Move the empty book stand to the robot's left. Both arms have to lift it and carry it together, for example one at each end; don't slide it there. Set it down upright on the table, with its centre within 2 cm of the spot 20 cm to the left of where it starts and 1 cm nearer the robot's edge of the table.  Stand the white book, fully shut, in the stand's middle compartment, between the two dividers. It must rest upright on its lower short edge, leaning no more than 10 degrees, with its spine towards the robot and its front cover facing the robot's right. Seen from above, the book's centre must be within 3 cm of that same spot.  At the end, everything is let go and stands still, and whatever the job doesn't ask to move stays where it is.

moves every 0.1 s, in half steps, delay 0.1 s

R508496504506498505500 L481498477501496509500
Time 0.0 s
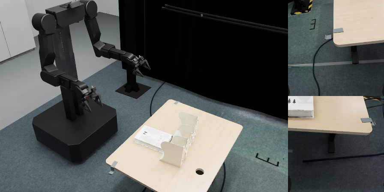C534 R423764601560556443440484422099e327738666 L507761715575552459444517419099e413738786

R517494513511494509500 L462494458503492518500
R521482505506494501500 L468484449497498510500
R524474500504494502490 L469474443495498506490
R523478505510492507490 L467480455501492512490
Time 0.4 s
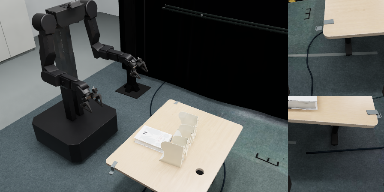C534 R424766602556565449443486419095e329738665 L501763709570561464445514418094e411739780

R531470505509492506495 L458478442498492514500
R533466505508492504495 L452476426496494515495
R534470510509490506494 L455476434499492516495
R530474508509490506500 L458478439499494516500
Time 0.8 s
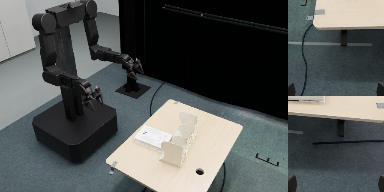C534 R427763604553574458447490416083e333737661 L492761699564571470449510415084e409740770

R532472507509492506494 L456478436499494516494e507496455
R527478507511492509494 L457480440501492514494e514492458
R529480509511490509500 L460484440502496513500
R523486505509492509495 L459492446502496516495
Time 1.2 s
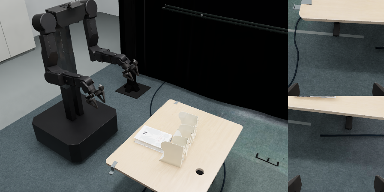C534 R431759606550580468452495412077e338735657 L484757688558577474453506412077e409739760

R521490505506494505495 L459498450500496517495
R516494506506496505500 L470498462501496512500e522492476
R516494506506496505500 L478498469501496509500e533492491
R518492504504496502500 L486500478504500505500
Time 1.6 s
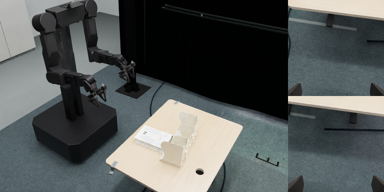C534 R433758607547584473454497411073e341734655 L476756679551582474454501411072e410738753

R517494507503496500500 L495506494504498505500
R513498508503496500500 L491506494504498505500e523494501
R514498509504496502500 L491502491502496506500e528494502
R513496508 L495500489
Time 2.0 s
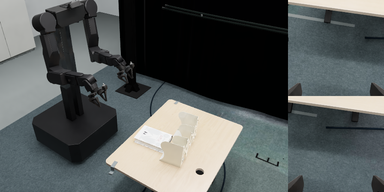C534 R434758607546585475455498411073e342733654 L474756676549584476456500410072e413737752

R517492507503496500500 L498504497502498503500
R516494508503496500500 L492508496505498506500
R515494507 L493504493504498505500e526492499
R513496508 L497500492e526494501
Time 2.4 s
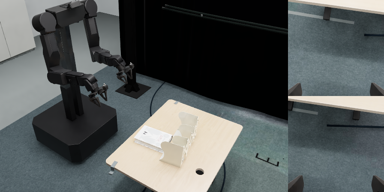C534 R434757607545586476455498411073e343733653 L473756675547585478458499409072e416736752

R511498509
R510498507 L507508513
R510498507 L505508511
R511498509 L505506511
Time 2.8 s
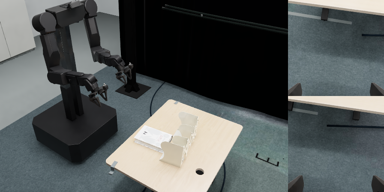C534 R434757607545586476455498411073e343733653 L472755674547585477456500410072e418735751

R510498507 L505508511
R510498507 L505506511
R508498504 L505506511
R508498504 L505508511
R508498504 L507506510
R507498503 L505506511
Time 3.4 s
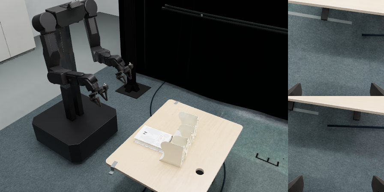C534 R435757607546586476456498410073e344733653 L472755674547585477456500410072e418735751

R505500504 L505506511
R502500503 L505508511
R502500503 L507506510
R502500503 L505506511
R502500503 L505506511
R502500503 L505506511
R502500503 L505506511
L507506510
L505506506
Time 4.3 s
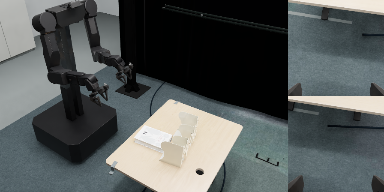C534 R435757607546586476456498410073e344733653 L473756674547585477456500410072e418735751

L504504505
L502502503
L502502503
L502502503
L502502503
L502502503
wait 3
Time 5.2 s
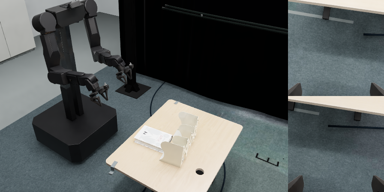C534 R436757608546586476456499410073e344733653 L473756675547585478457501410072e419735751

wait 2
B505500501
B510499501
B515499501
B519499500
B520499500
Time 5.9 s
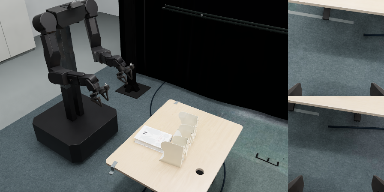C534 R438757606546586476456499410073e346733652 L475756673547585478457501410072e420735750

B521498500
B520498500
B520498500
B520498500
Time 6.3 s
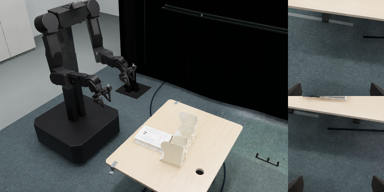C534 R442757603546586476456499410073e350733649 L479756670547585478457501410072e424735747

B520498500
B521497500
B521497500
B521497500
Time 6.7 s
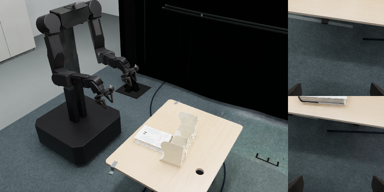C534 R446757600546586476456499410073e354733645 L483756667547585478457501410072e428735744

B521498500
B520498500
B520498500
B520498500
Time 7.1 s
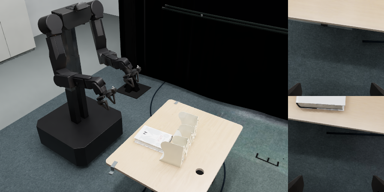C534 R450757597546586476456499410073e358733642 L487756664547585478457501410072e432735741

B520497500
B520497500
B520497500
B521498500
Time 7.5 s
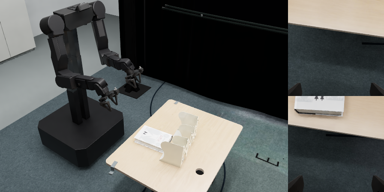C534 R453757593546586476456499410073e362733639 L491756661547585478457501410072e436735738

B521498500
B521498500
B521498500
B520497500
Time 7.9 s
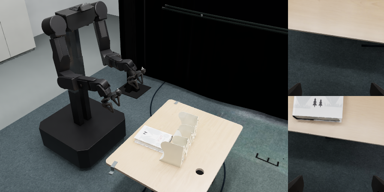C534 R458757590546586476456499410073e366733636 L495756658547585478457501410072e440735734

B520497500
B520497500
B520498500
B520498500
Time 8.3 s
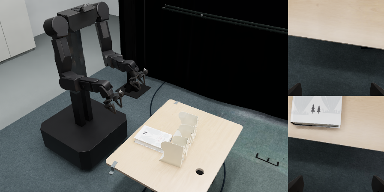C534 R461757587546586476456499410073e370733633 L499756654547585478457501410072e444735731

B520498500
B521498500
B521497500
B521497500
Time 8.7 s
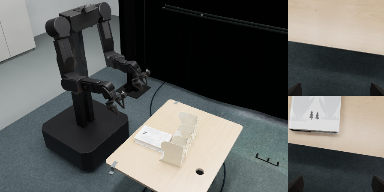C534 R465757584546586476456499410073e374733629 L503756651547585478457501410072e448735728

B521497500
B520498500
B520498500
B520498500
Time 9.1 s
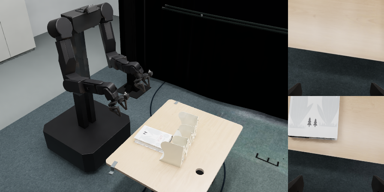C534 R469757581546586476456499410073e378733626 L507756648547585478457501410072e452735725

B520498500
B520497500
B520497500
B521497500
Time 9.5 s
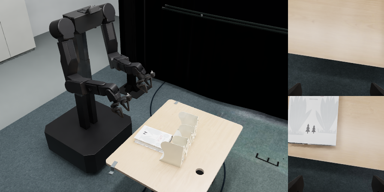C534 R473757577546586476456499410073e382733623 L511756645547585478457501410072e456735722

B521498500
B521498500
B521498500
B520498500
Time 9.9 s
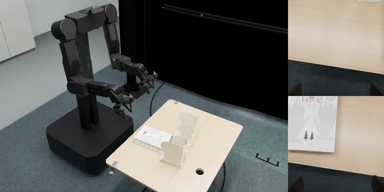C534 R477757574546586476456499410073e386733620 L515756642547585478457501410072e460735718

B520497500
B520497500
B520497500
B520498500
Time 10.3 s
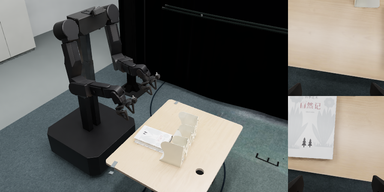C534 R481757571546586476456499410073e390733617 L519756638547585478457501410072e464735715

B521498500
B521498500
B521498500
B520497500
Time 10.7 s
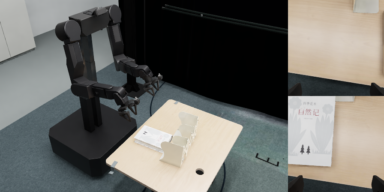C534 R485757568546586476456499410073e394733613 L523756635547585478457501410072e468735712

B520497500
B520497500
B520498500
B520498500
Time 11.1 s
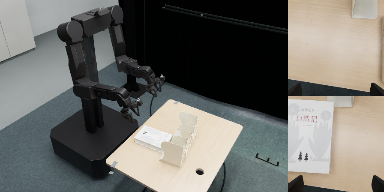C534 R489757565546586476456499410073e397733610 L527756632547585478457501410072e472735709

B521498500
B521498500
B521497500
B521497500
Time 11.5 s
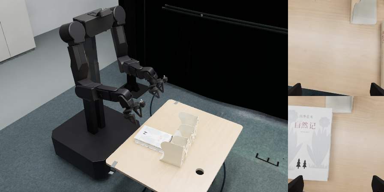C534 R493757561546586476456499410073e401733607 L531756629547585478457501410072e476735705

B520497500
B520497500
B520498500
B520498500
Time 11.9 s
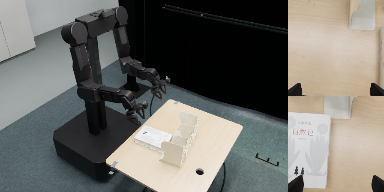C534 R497757558546586476456499410073e405733604 L534756625547585478457501410072e480735702

B520498500
B520498500
B520498500
B521497500
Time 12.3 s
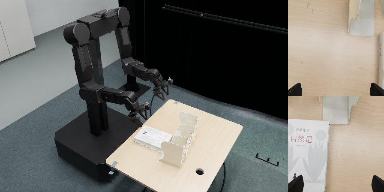C534 R501757555546586476456499410073e409733601 L538756622547585478457501410072e484735699

B521497500
B521497500
B521497500
B520498500
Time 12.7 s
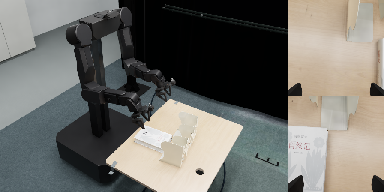C534 R505757552546586476456499410073e413733597 L542756619547585478457501410072e488735696

B520498500
B520498500
B520498500
B520497500
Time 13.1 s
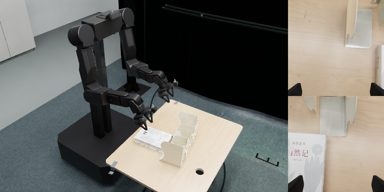C534 R509757549546586476456499410073e417733594 L546756616547585478457501410072e491735693

B521497500
B521497500
B521498500
B521498500
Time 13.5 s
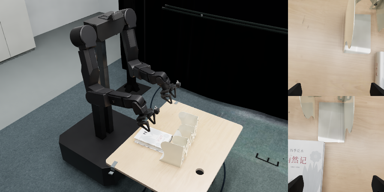C534 R513757545546586476456499410073e421733591 L550756613547585478457501410072e495735689

B520498500
B520498500
B520497500
B520497500
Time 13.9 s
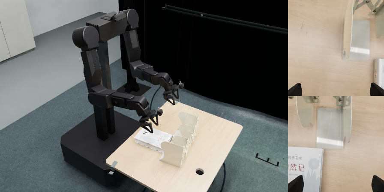C534 R517757542546586476456499410073e425733588 L554756610547585478457501410072e499735686

B520497500
B520498500
B520498500
B521498500
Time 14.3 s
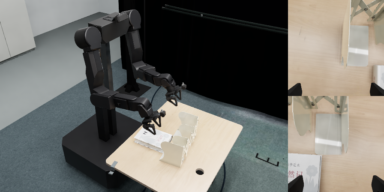C534 R521757539546586476456499410073e429733585 L558756606547585478457501410072e503735683

B521498500
B521497500
B521497500
B520497500
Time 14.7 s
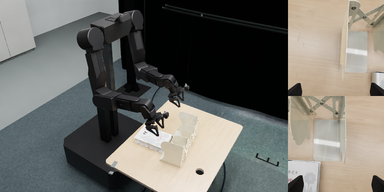C534 R525757536546586476456499410073e433733581 L562756603547585478457501410072e507735680

B520498500
B520498500
B520498500
B520498500
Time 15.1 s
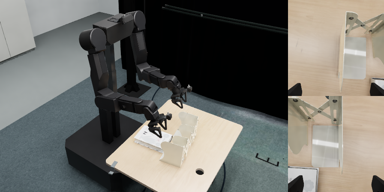C534 R529757533546586476456499410073e437733578 L566756600547585478457501410072e511735677

B520497500
B521497500
B516498500
B511498500
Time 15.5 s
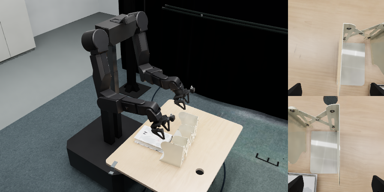C534 R532757529546586476456499410073e440733575 L570756597547585478457501410072e515735674

B506499500
hold
hold
hold
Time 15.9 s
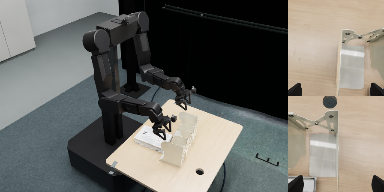C534 R533757529546586476456499410073e443732574 L571756596547585478457501410072e516735672

R515524489502500503500 L505526494501502504500
R529548479505502506500 L512552486503502508500
R524546482504502509500 L511548492506500508500
R517550490504502509488 L507544490503500508487e525490497
R513554491503502508488 L508542487501502504487e529490499
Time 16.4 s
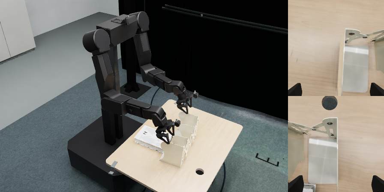C534 R539763526544587478456500410067e447731572 L573765594542588478457497410066e518734672

R511554492503500508494 L514540495507504500494
R510542493502500506500 L509540499
R507534493502500506500 L505532496
R505524496 L502520496
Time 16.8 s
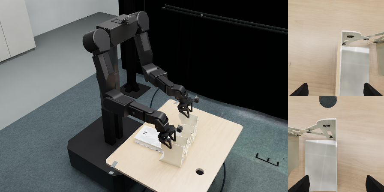C534 R541771524542588479455501411060e450729570 L576772594543588480456501410059e522733671

R503520498501500504495 L500514493500500503496e519492499
R503520498500500503495 L500512490e524490500
R503520498 L508508497
R503520498 L506514501
